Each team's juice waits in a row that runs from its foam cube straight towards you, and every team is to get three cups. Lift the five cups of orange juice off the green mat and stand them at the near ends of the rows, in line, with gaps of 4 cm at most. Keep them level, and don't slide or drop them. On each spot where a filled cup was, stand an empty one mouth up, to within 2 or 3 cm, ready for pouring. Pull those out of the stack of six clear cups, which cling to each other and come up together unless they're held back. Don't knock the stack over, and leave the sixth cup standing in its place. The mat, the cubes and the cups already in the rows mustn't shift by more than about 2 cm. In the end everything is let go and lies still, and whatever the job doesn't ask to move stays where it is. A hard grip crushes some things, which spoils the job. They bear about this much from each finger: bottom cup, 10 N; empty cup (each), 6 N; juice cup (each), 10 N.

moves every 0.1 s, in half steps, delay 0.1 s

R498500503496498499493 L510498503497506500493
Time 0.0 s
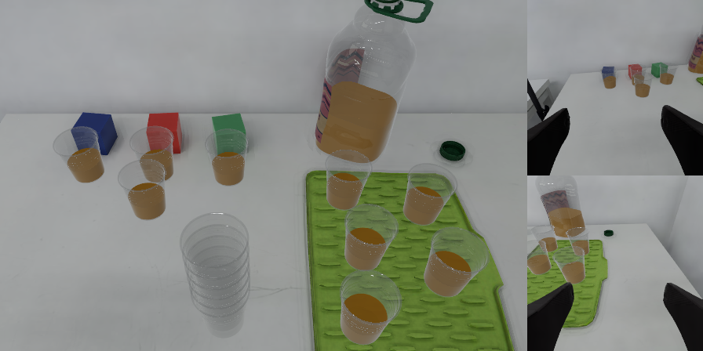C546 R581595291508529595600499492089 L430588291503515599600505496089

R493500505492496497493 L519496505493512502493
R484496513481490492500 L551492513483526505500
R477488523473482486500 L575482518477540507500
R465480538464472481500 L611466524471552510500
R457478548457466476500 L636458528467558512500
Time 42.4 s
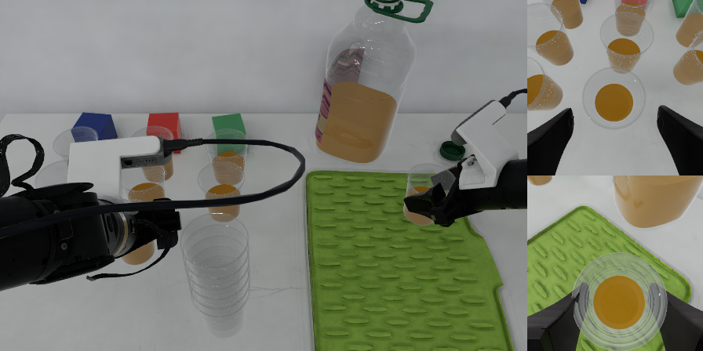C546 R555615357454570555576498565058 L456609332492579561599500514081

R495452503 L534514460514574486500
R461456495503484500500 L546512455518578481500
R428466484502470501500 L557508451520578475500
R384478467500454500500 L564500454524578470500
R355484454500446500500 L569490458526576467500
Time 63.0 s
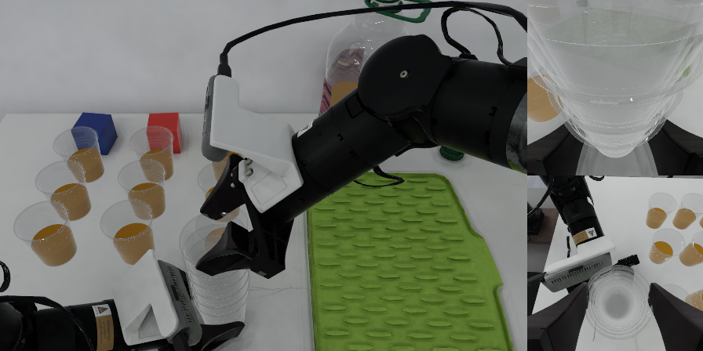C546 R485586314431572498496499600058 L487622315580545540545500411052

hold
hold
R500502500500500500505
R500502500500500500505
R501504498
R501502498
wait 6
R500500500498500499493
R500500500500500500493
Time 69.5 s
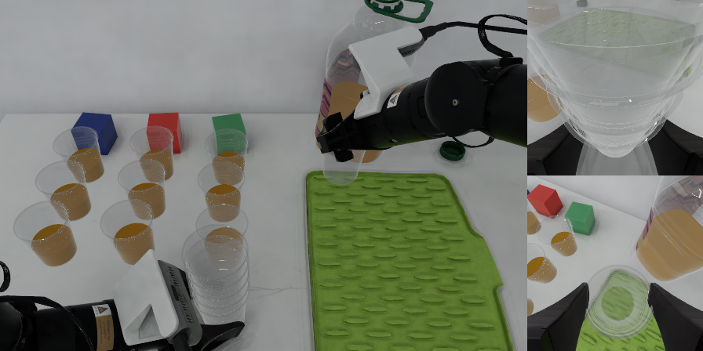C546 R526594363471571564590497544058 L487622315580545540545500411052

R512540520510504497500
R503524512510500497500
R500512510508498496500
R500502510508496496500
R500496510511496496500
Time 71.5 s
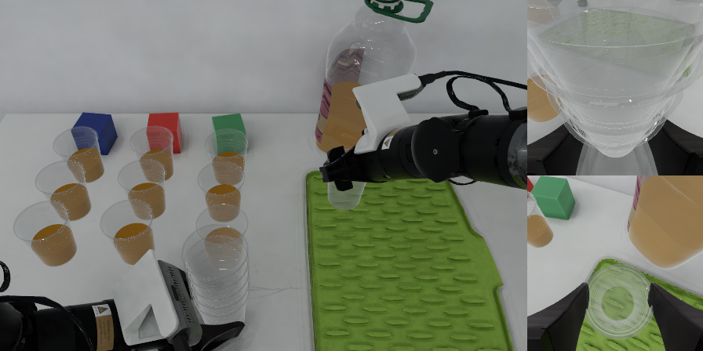C546 R528609365475572564593498538058 L487622315580545540545500411052

hold
hold
R498498499500498500529
R498498499500498500529
R498484499500498500515
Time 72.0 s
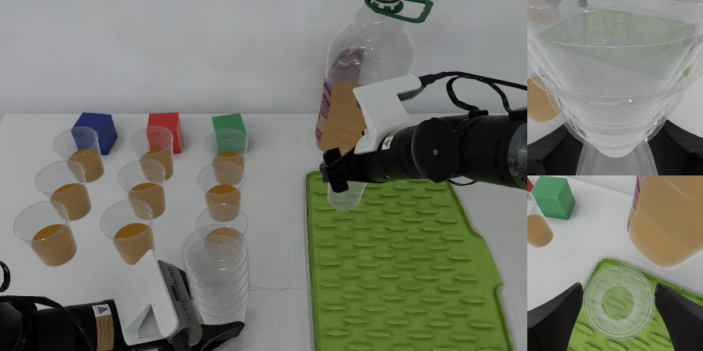C546 R528609365475572564593498538078 L487622315580545540545500411052

R498472499
R490450490497494498500
R481428482495488496500
R453416453489468491500
R428418423484450488500
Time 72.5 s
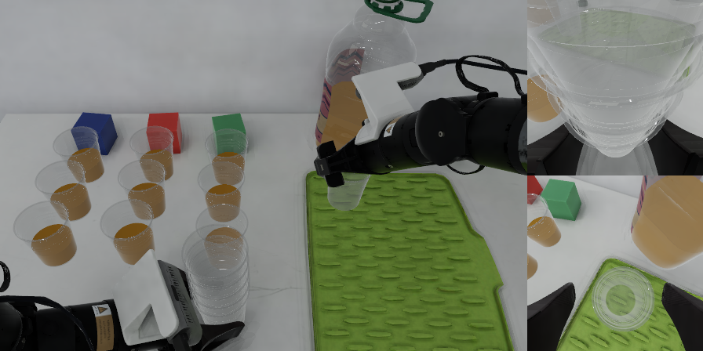C546 R527603363474575561591498542086 L487622315580545540545500411052

R404426393482434488500
R390430375482426491500
R388436365484422498500
R390442359486420502500
R395450358488418506500
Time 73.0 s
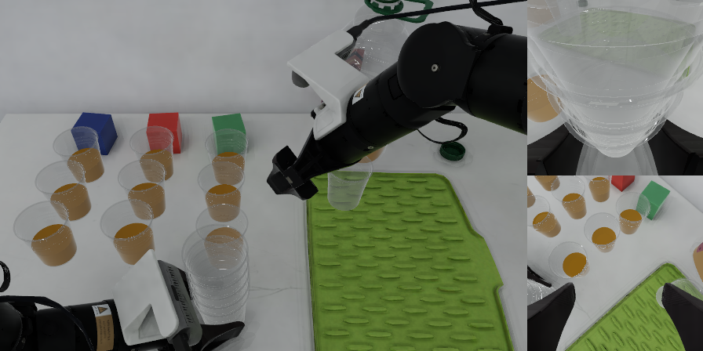C546 R507589342456582537562498578086 L487622315580545540545500411052

R401454358487416510500
R416462367489420514500
R427468376489426517500
R444480400492438517500
R455486418492448517500
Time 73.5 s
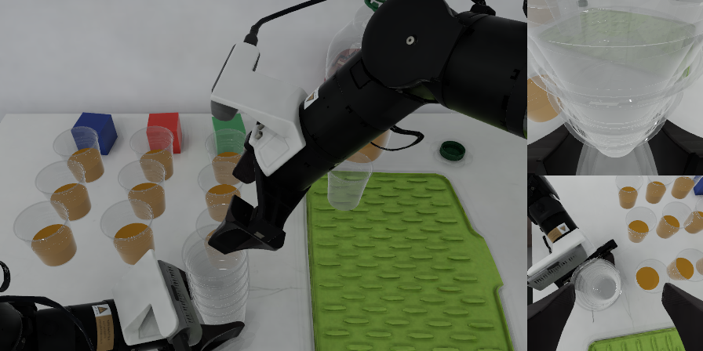C546 R489582319440580508514502599086 L487622315580545540545500411052

R471502444492464514500
R479516458490476510500
R488524470489486504500
R490524477488492503500
R491516480488494503500
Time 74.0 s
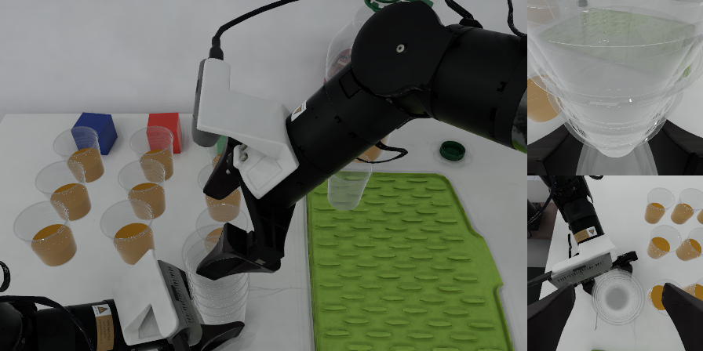C546 R486582314436577500497498600086 L487622315580545540545500411052

R492510478486494504500
R491506475486494504500
R493506474485494503500
R491504473485494503500
R491504473485494503500
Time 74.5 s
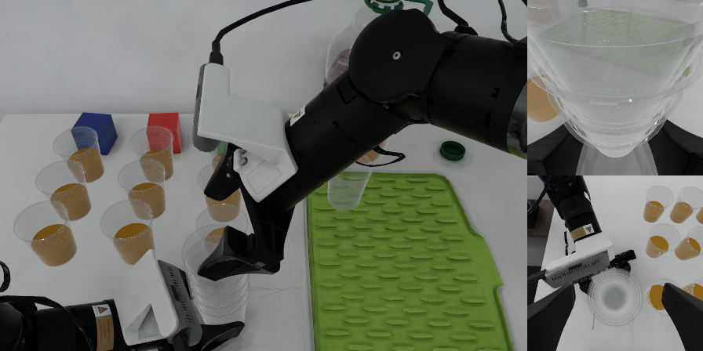C546 R486584315436577501497497600086 L487622315580545540545500411052

R494504475486494504500
R496502482490496503500
R500514497498498499500
R504526514507502495500
R504534514508502496500
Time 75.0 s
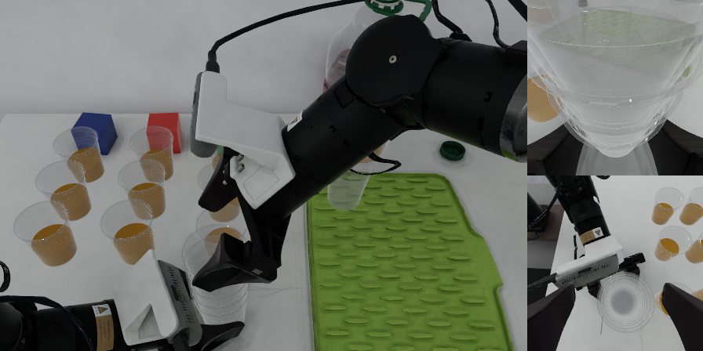C546 R485585312435576495495502600086 L487622315580545540545500411052

R504536514507502498500
R503528510
R501518508
R499508507
R498502506
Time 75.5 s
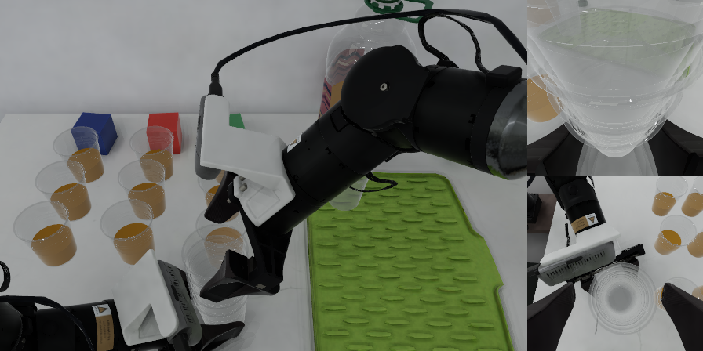C546 R486590313437577497495500600086 L487622315580545540545500411052

R499500504
R501500506
R501500506
R499500504
hold
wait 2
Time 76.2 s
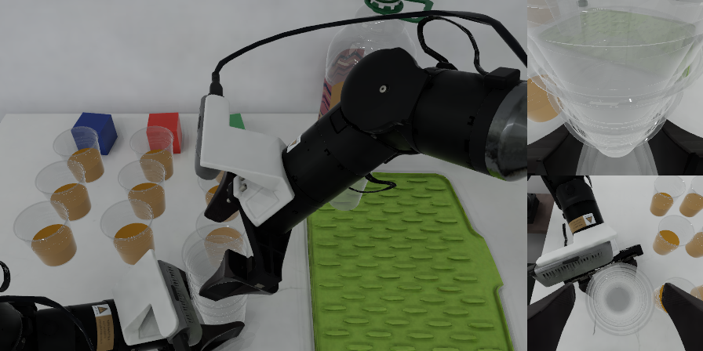C546 R486591314436577498496499600086 L487622315580545540545500411052

hold
hold
R502498501500500500470
R502498501500500500470
R500498500500500500484
hold
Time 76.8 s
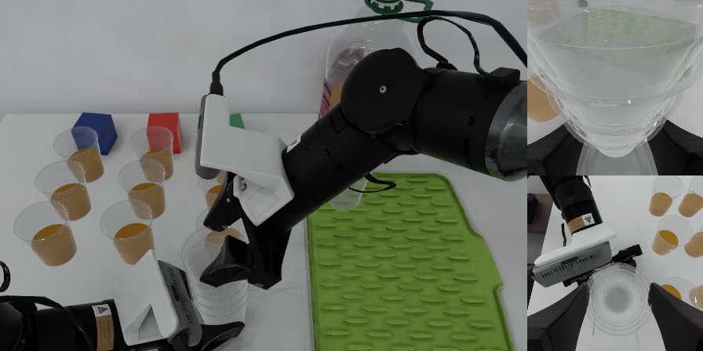C546 R486591314436577499496499600058 L487622315580545540545500410052

R500490500
R500484500
R500458500
R499434502
R500418500502500501500
R501412498
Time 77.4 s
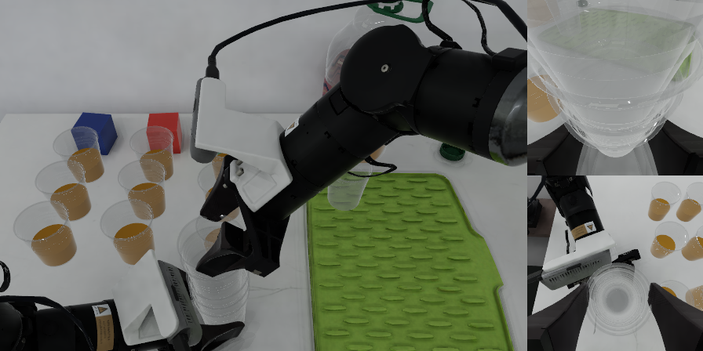C546 R485585314436577498495499600058 L487622315580545540545500410052

R504424495
R507436495
R507456495
R507466495
R504476498
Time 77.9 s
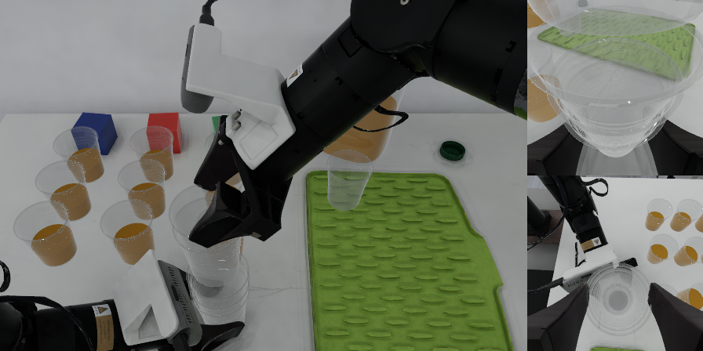C546 R485574314436577497495500600058 L487622315580545540545500411052

R503480500
R502482501
R502484501
R503484502
R502486501
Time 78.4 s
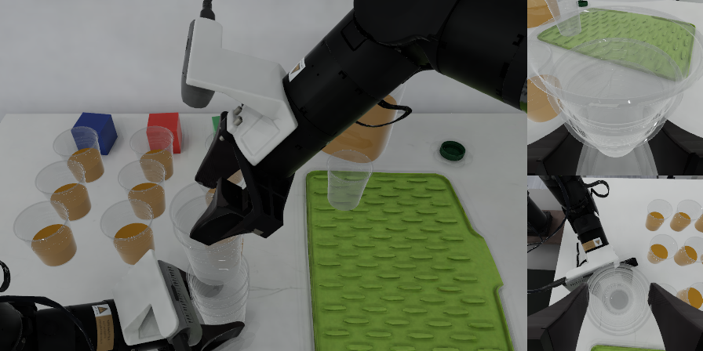C546 R485573313436577497496500600058 L487622315580545540545500411052

R502492501
hold
hold
hold
R507494501 L498498499500500500528
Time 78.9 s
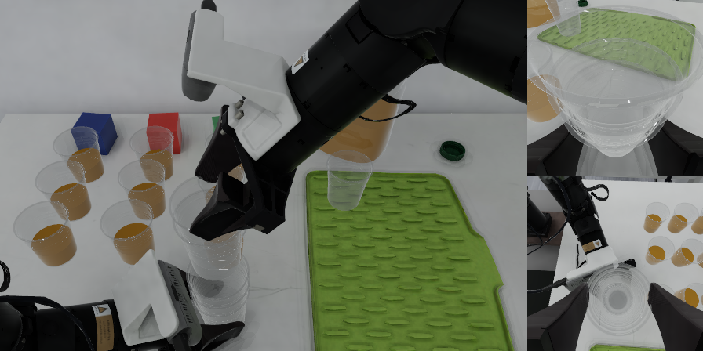C546 R486572313436577498496499600058 L487622315580545540545500411052

R513486503500502500500 L498498499500500500528
R545490505500508500500 L488496493500500500515
R572498509500512500500 L479492488
R612526507497516498500 L451484472
R633548506494518498500 L431476458
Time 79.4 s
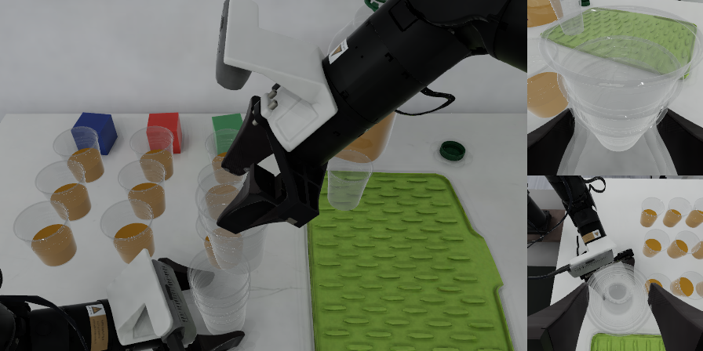C546 R494569313436577501500498600058 L485622315580545541546500411079

R636576498493522499500 L432472454
R633594493494526501500 L442474454500502500500
R608610486496524502500 L476478450500500500500
R588616483496522502500 L503480444501496498500
R553610488496514502500 L528478433501492498500
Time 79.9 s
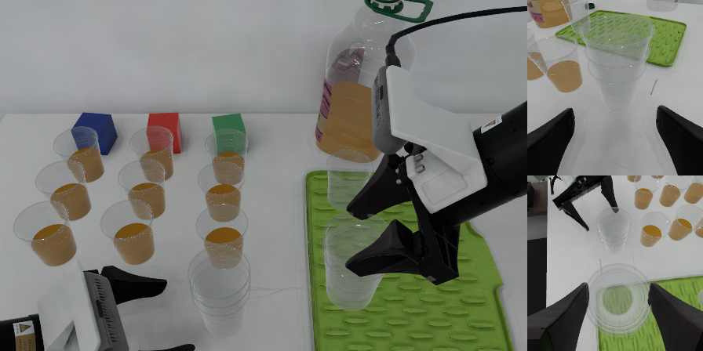C546 R521584311438578510516500599058 L473616308579544543547502412079

R527602495496508502500 L541472425502488497500
R509582502499504502500 L546472429504488498500
R502572504 L545476434502488497500
R503558505494504501500 L547482448501492496500
R503548502493504499500 L548488456499494494500
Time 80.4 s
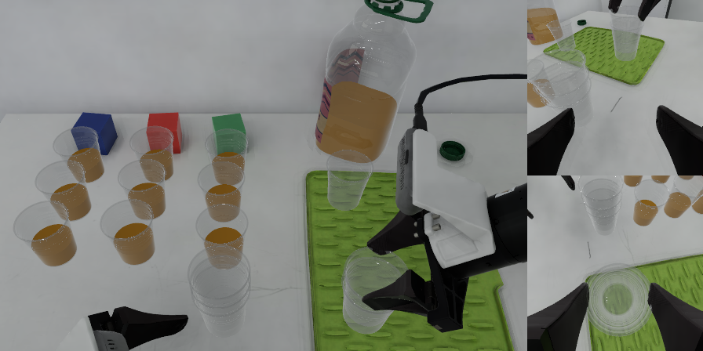C546 R527598312438576518523495597058 L484608293578539548551504414079

R503538500491502498500 L557496473498494496500
R502532494488500498500 L565502485498492496500
R500530487487498500500 L580514512498486499500
R500530487487498500500 L594522533500482500500
R500530487487498500500 L604528552502478497500
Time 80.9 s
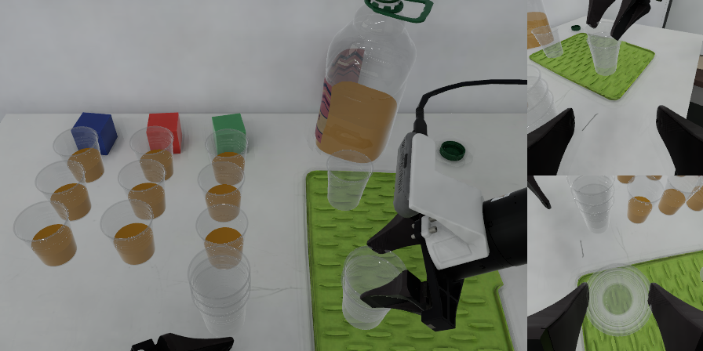C546 R527599314439576521525494597058 L497608289577538552556500417079

R500530487487498500500 L607532562505478497500
R500524487490498500500 L592528558507480495500
R500514490493498499500 L577522551507482495500
R498506493 L556512539507486495500
R499502494 L542504531507490495500
